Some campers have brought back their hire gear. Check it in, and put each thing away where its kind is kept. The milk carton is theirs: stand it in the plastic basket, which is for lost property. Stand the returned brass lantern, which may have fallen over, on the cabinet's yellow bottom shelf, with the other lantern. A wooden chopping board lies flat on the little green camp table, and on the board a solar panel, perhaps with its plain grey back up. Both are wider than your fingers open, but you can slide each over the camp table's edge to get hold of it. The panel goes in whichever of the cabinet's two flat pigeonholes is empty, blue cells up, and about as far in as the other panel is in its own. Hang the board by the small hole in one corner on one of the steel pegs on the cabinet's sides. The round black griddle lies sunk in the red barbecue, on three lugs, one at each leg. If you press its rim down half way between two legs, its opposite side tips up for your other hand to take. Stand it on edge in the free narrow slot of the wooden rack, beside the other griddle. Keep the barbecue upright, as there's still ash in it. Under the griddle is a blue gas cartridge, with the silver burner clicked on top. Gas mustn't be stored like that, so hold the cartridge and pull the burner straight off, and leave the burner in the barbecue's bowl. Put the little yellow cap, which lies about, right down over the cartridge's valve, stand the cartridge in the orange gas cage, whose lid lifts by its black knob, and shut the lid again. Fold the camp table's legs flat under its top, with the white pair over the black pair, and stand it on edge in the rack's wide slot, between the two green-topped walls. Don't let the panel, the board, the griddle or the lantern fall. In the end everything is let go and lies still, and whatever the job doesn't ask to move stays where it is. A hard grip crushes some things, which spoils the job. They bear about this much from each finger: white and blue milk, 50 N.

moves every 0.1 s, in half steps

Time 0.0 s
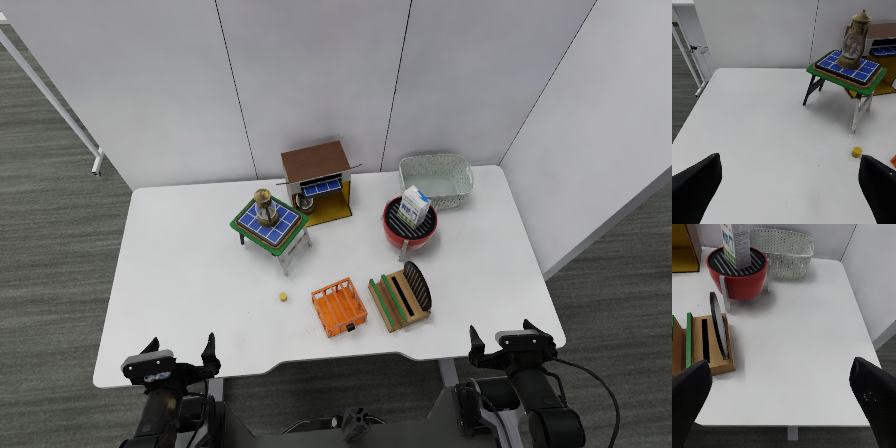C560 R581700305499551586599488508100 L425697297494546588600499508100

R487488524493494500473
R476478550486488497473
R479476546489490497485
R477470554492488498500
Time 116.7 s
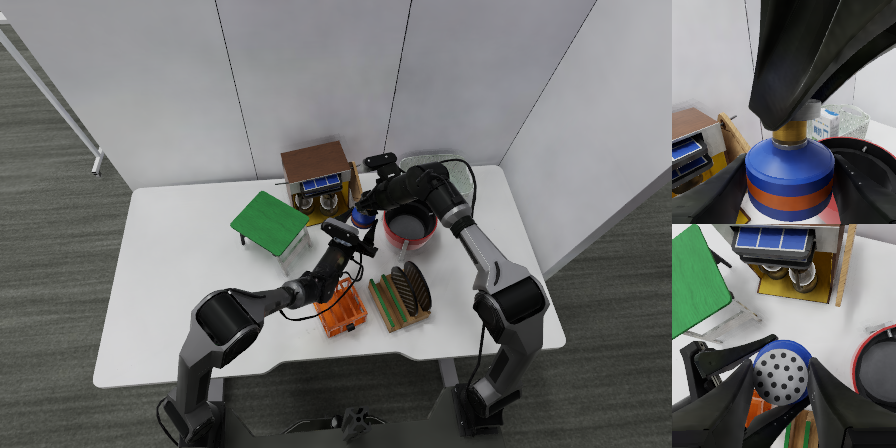C560 R517698377458585533584523548037 L516708375550510586586507449058

L493560492483500510490
L493560492483500510490
L493560492483500510490
R500500500 L500500500500500500490
hold
L499508498
R500504500 L498514497
R502506499 L498516497
R501506497 L498516497
R499504498506500499490 L498516497
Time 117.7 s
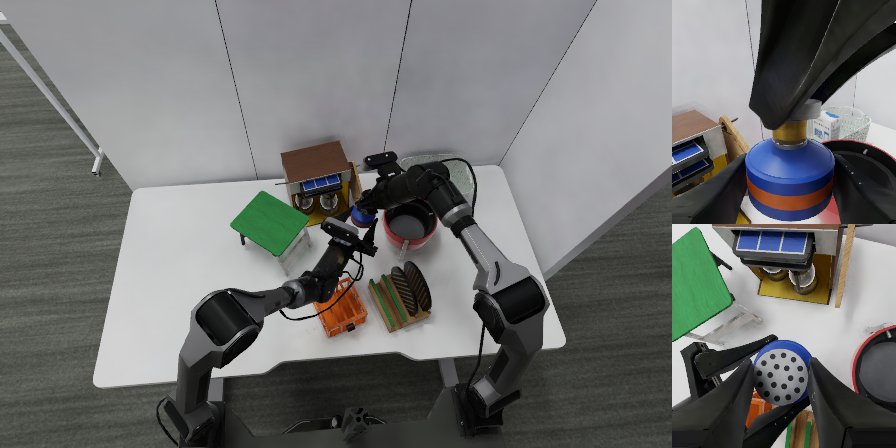C560 R517697377458584534585524548037 L516707376550509586586507450058

R498504497514500496490 L498516497
R496504498519500496490 L499514498
R496504498519500493490 L501510497
R497508495514498492490 L504490500
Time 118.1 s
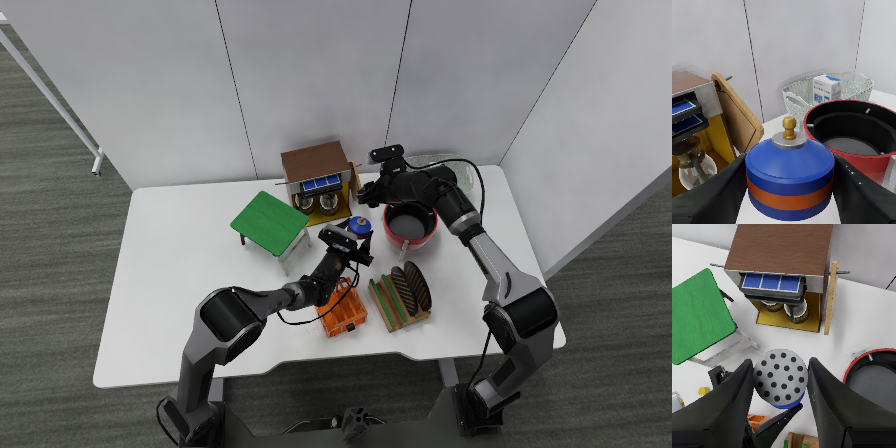C560 R517687380456574550586518548037 L514720374549523584585509448058

R499542482498496485490 L510432508518498487490
R499556475489494481490 L509420511519498486490
R499552475487494482490 L510430508516500488490
R499546475489492481490 L507454503512500493490
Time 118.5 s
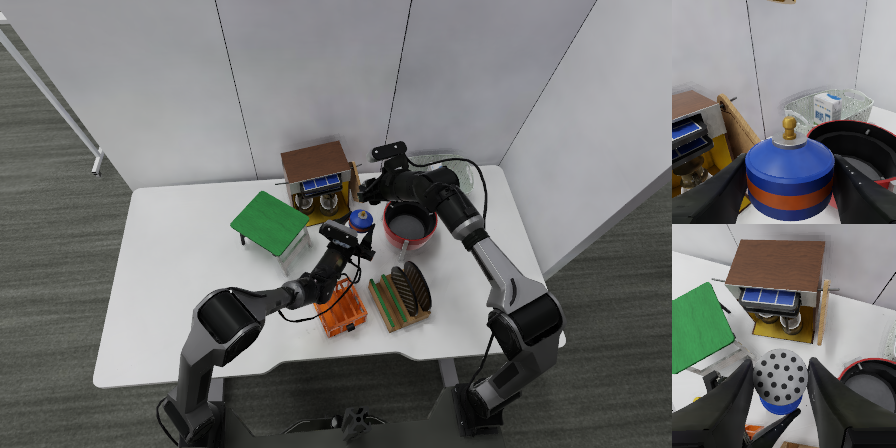C560 R518683380457572555587515548037 L515712375549515586586507450058

R497542476489492481490 L503480501505500497490
R497540476489492481490 L502496499
R497540476489494481490
R497542476487494482490
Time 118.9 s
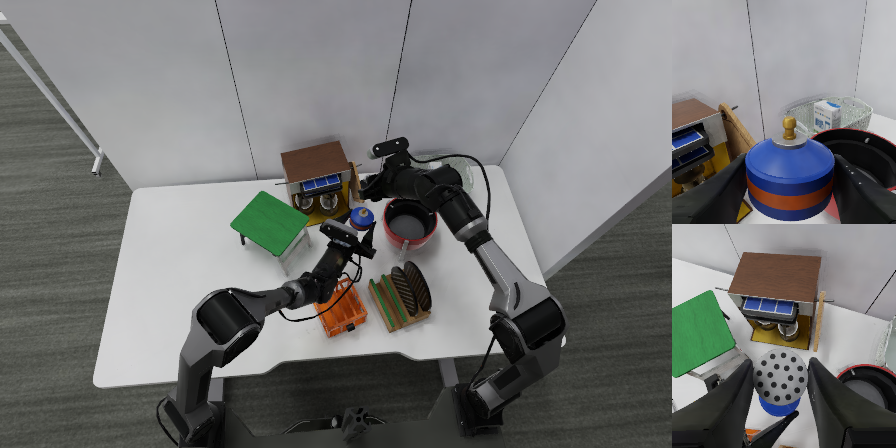C560 R518677380458569560587511548037 L516711376549513586586507450058

R497542476487494482490
R498542478488492479490
R498542478488492479490
R496552479486494481490
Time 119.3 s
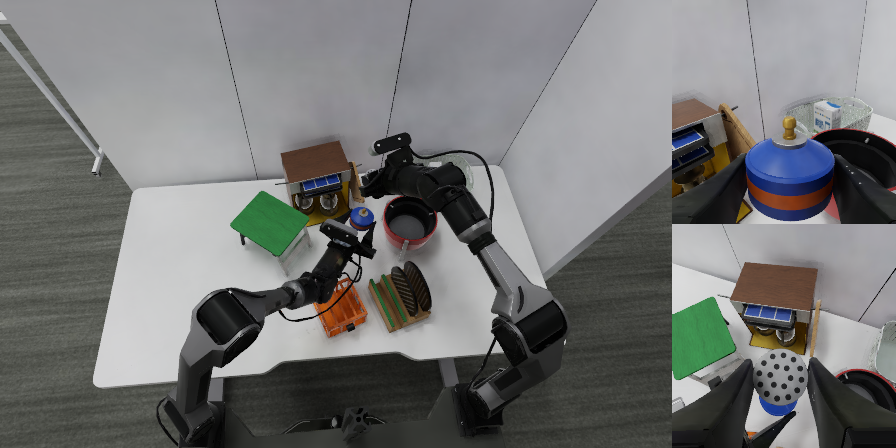C560 R519673379459567562587508549037 L516710376549513586586507450058

R495562480482494483490
R494570483480494482490
R494572483480494482490
R492572484480494482490
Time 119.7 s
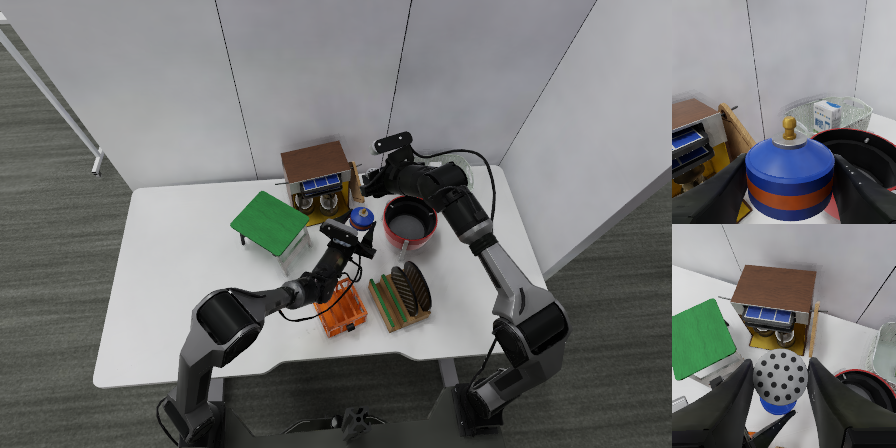C560 R519672378460567562587508549037 L516711375549513586586507450058

R493574485480494482490
R495568489482494485490
R497554495487496489490
R498534497493496492490
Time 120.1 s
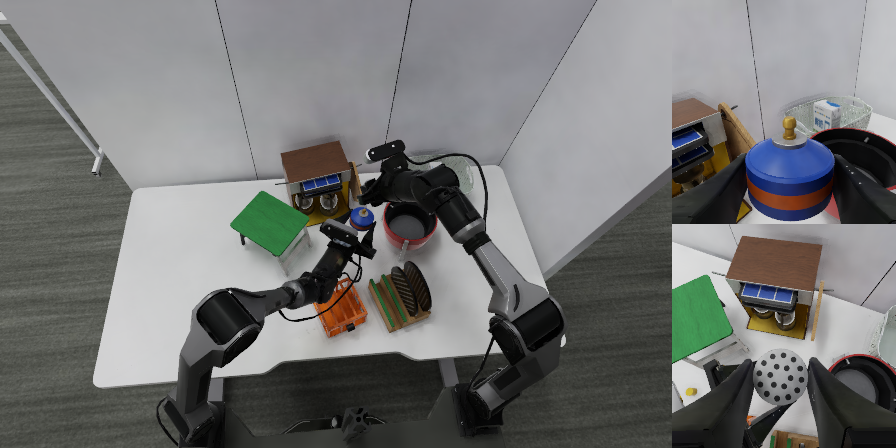C560 R518679376463574556587506550037 L516711375549513586586507450058

R497514499
hold
hold
hold
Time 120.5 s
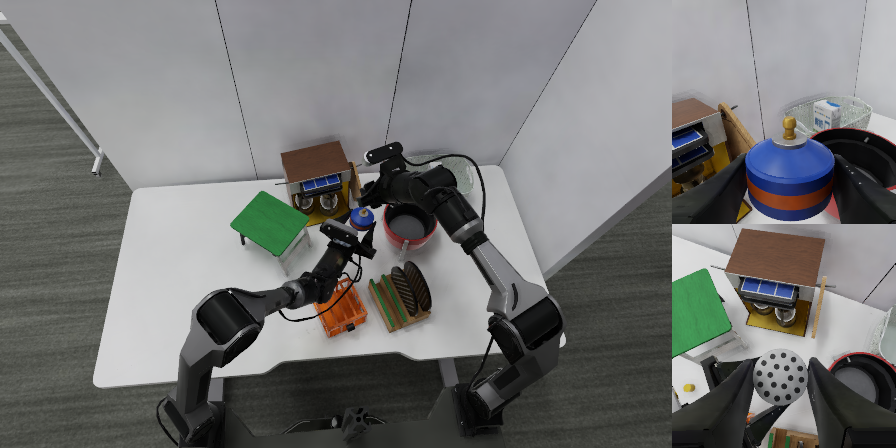C560 R518680376463575555586505551037 L516711375549513586586507450058

R518520510493506497490 L471494502502498499490
R534542521489510493490 L441488503505498497490
R532538518490510495490 L445492503
R541546522486512492490 L433490505505496497490
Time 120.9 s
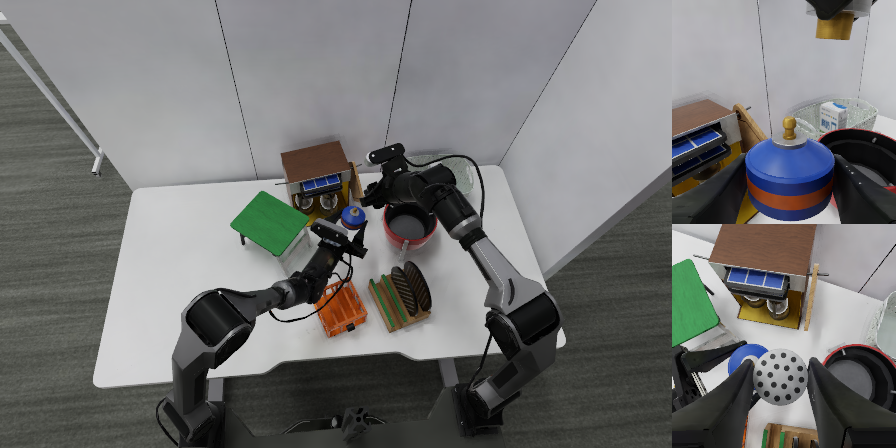C560 R521686378467578553588505548037 L509709375549512586586507450058

R546552526485512490490 L425488503506496499490
R555560530482514490490 L413484504508496498490
R541544522489512493490 L435488504505498497490
R543544521489512493490 L434488503505498497490
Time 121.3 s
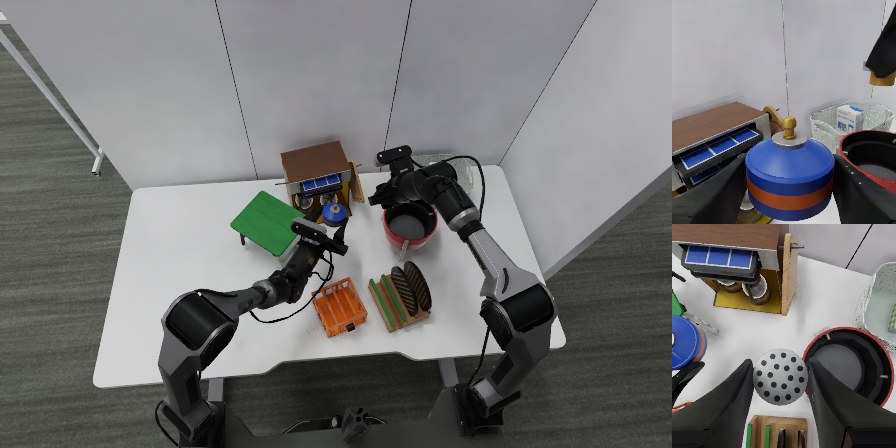C560 R528694382474584548591505542037 L498706376547509588588507452058

R547550523486512492490 L425490499504498500490
R556560527483514492490 L414488496505496501490
R545546520486512492490 L434492500504496500490
R544544518489512493490 L435492497505498501490
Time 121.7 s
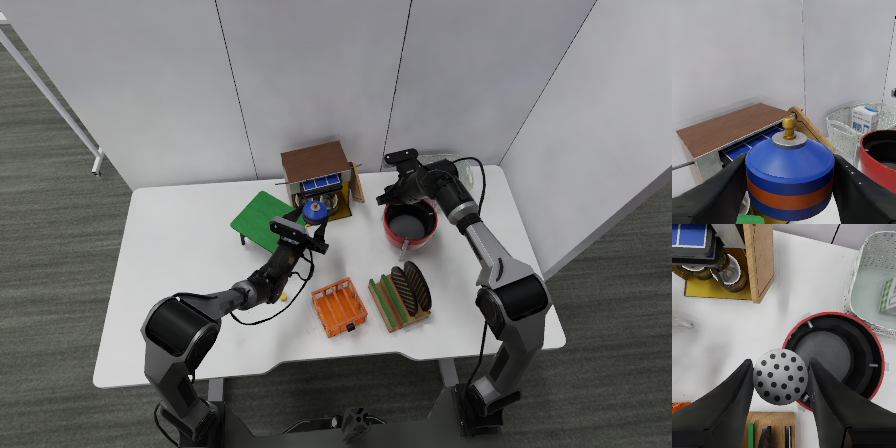C560 R535703386480589542593504536037 L486704376545507589588509454058

R547548520489512493490 L427492495507498503490
R555558525486514492490 L414492494505496504490
R545546520489512493490 L434494496
R540550516489510493490 L436494495505498504490
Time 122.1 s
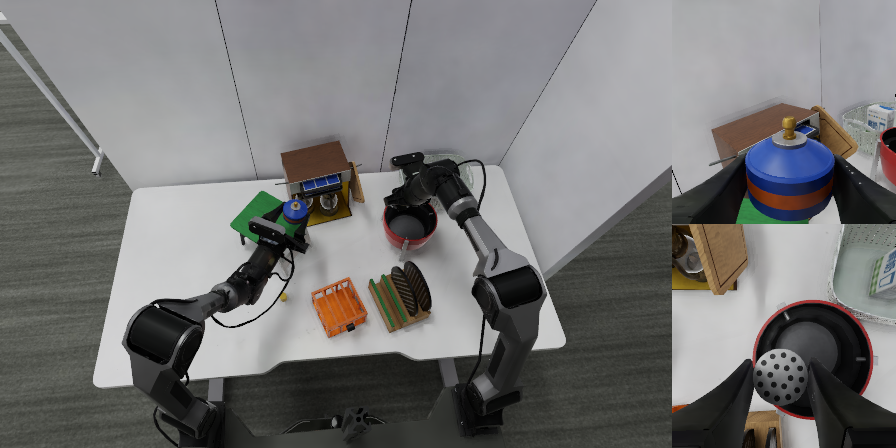C560 R542712389486592536595502530037 L474702376543506590589512456058

R540552516490510495490 L428494492504498507490
R545562520490512495490 L415494491505496509490
R535548516492510495490 L438496491504496507490
R523548512496506498490 L437498489505496509490
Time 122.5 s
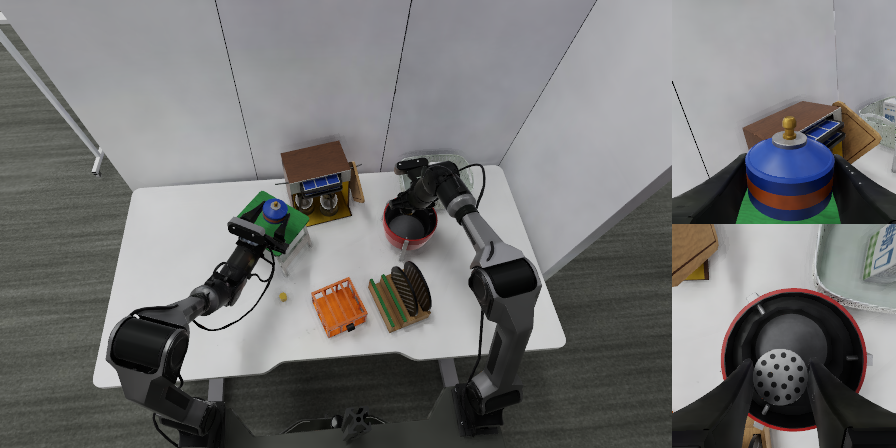C560 R547721391491595531596501526037 L463700375541506591589518459058

R515550510 L429496487506496513490
R512556509500504500490 L415494486505496516490
R510542508 L439498488505498511490
R507544508 L440500485504498514490
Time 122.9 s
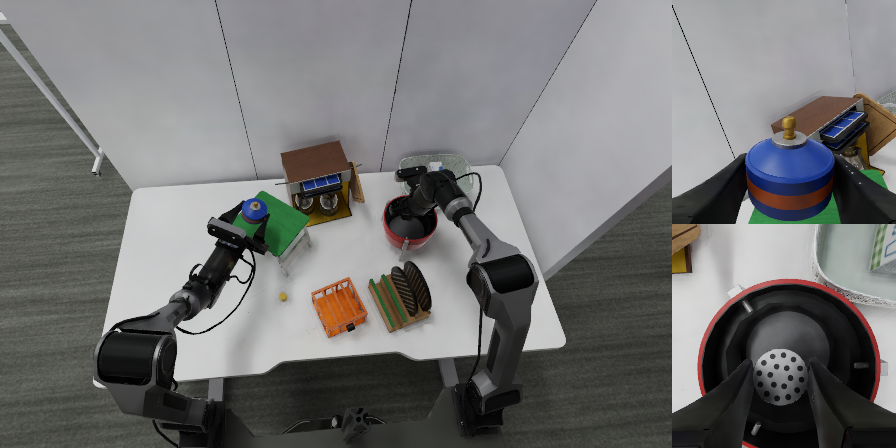C560 R548730391491595530597501525037 L451698373538506592588527462058

R507546508 L434502484504496519490
R507550508 L428498485505494520490
R506542506 L441500487503496517490
R506536506 L452502487502498515490
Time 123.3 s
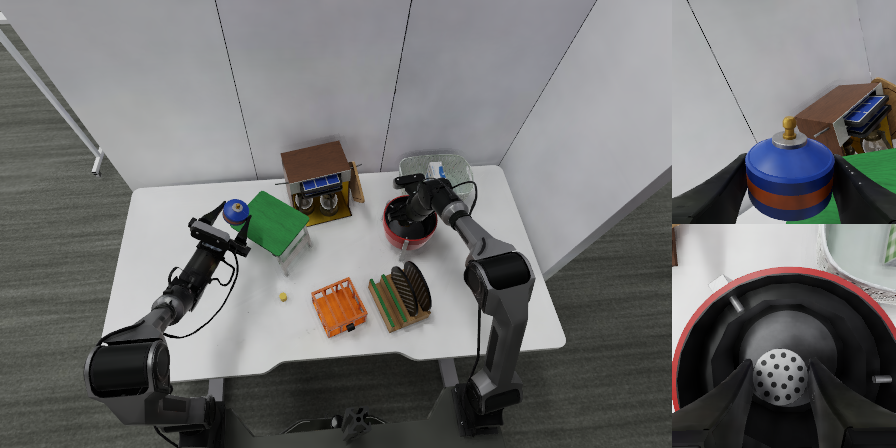C560 R548737391491595530597501525037 L440697372535507593586538465058

R506532506 L459504487501498513490
R506528506 L465506489500498512490
R508524505 L470506490501498509490
R508520505 L476508491500498507490
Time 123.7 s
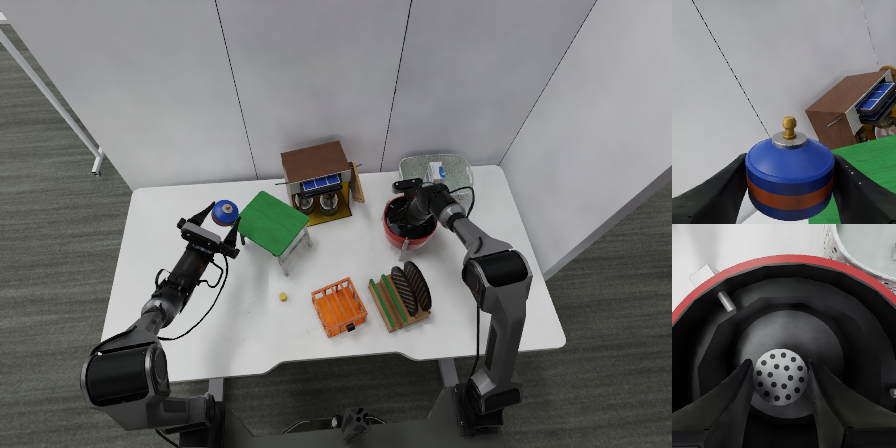C560 R548742391491595530597501526037 L435696370533508594583545467058

R508518505 L479508492500498507490
R508516505 L480506491500498507490
R508516505 L480506491500498507490
R508516505 L480508494
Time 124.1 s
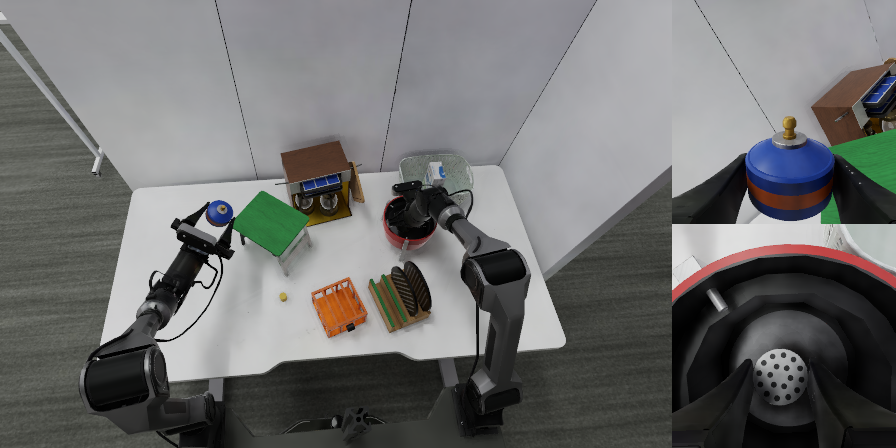C560 R548745391491595530597501526037 L432695370532508594581549468058

R507510503 L485510495
R507506503 L491510496
R507502503 L495508496
R507500503 L495508496
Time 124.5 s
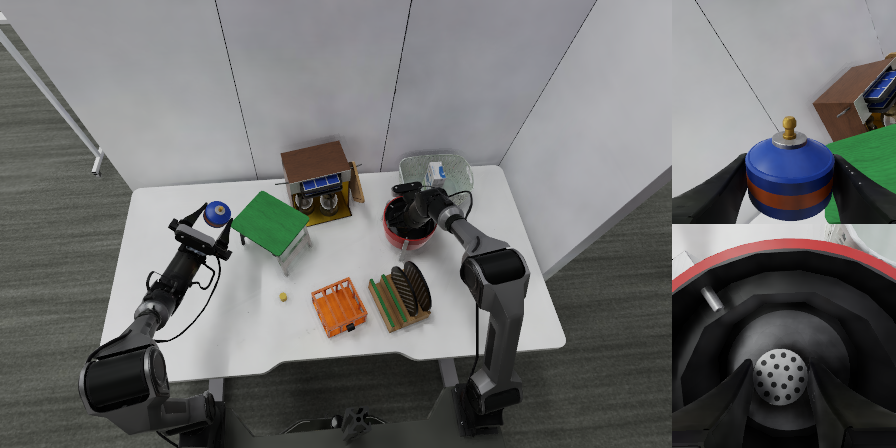C560 R548746391491595530597501526037 L431695369532509594580550468058

R507500503 L496508498
R507502503 L496508498
R507500503 L496508498
R504500502 L499506498
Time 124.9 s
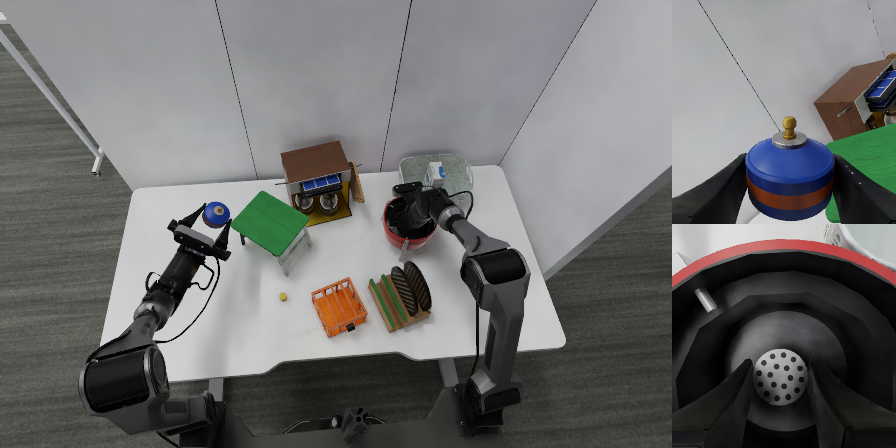C560 R549746392491595531597501525037 L431696369532508594581550468058

L500506500
L500504500
L500504500
L500504500
L500504500
hold
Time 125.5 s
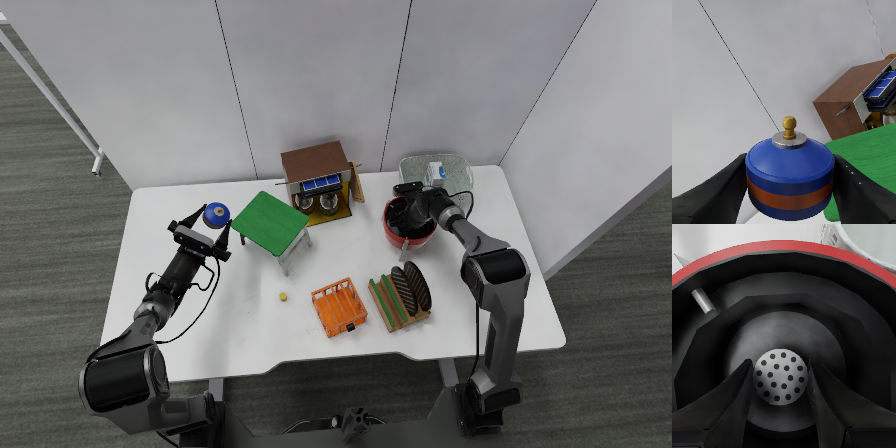C560 R549746392492595531597501525037 L431696369532509594581549468058

hold
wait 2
R500500500500500500514
R500500500500500500512
R500500500500500500509
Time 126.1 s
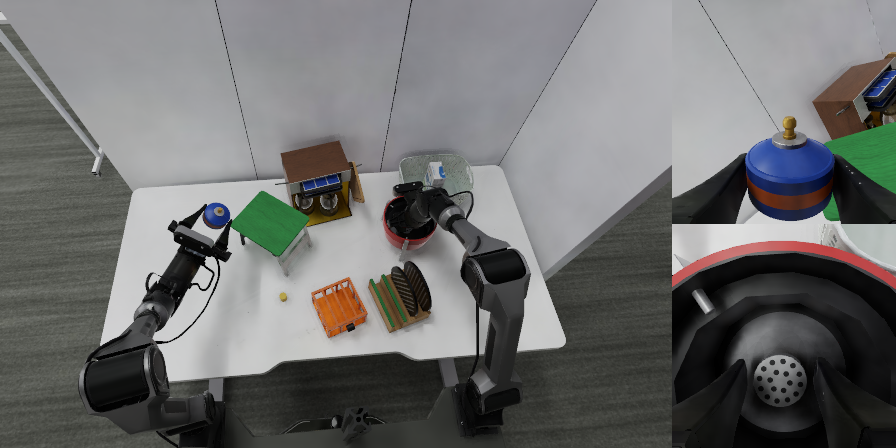C560 R549746392492595531597501525047 L431696369532509594581549468058

hold
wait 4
R503472489
R506444480
R509412469
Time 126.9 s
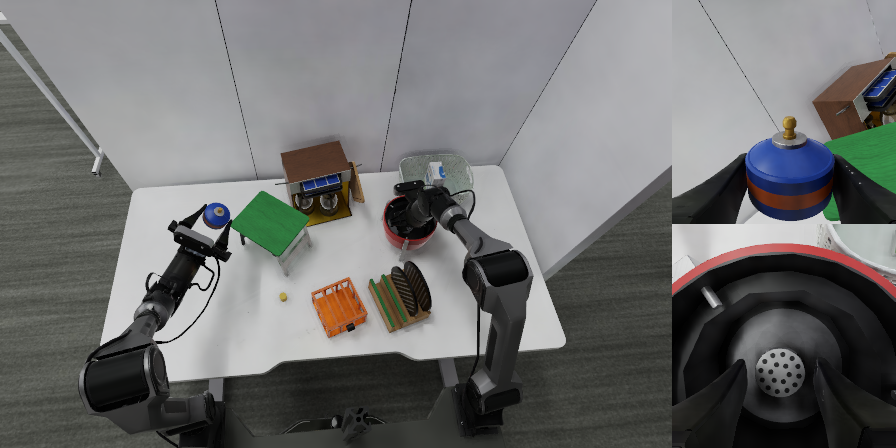C560 R550742391492595531597501525048 L431696369532509594581549468058

R511392460
R479398450499490498493
R443408445500480500493
R419440451501472502500
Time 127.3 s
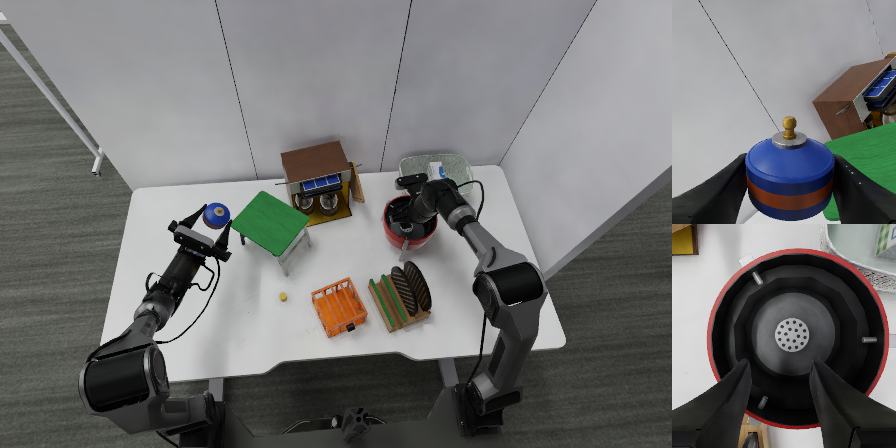C560 R546727384491595530596500529042 L431696369532509594581549468058

R410466456501470502500
R411482461501470502500
R436486471501480502500
R436488471502480503500
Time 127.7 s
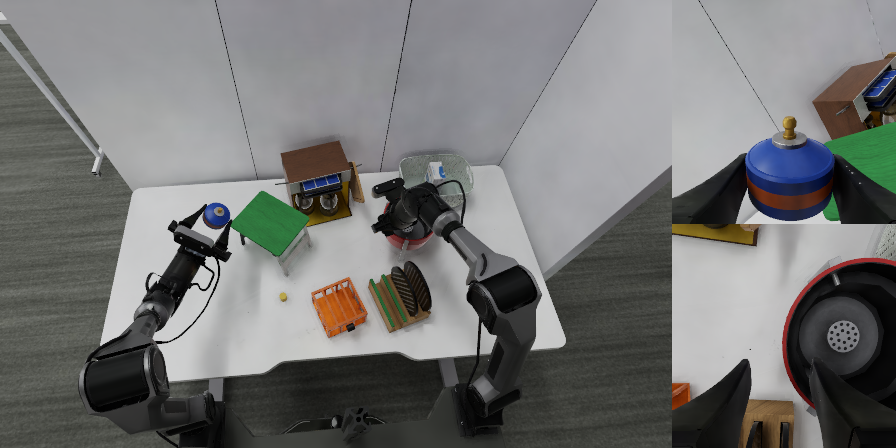C560 R534726378487595529590499543042 L431696369532509594581549468058

R426492470502476503500
R418496468502474503500
R433496475502478503500
R432500476502480503500
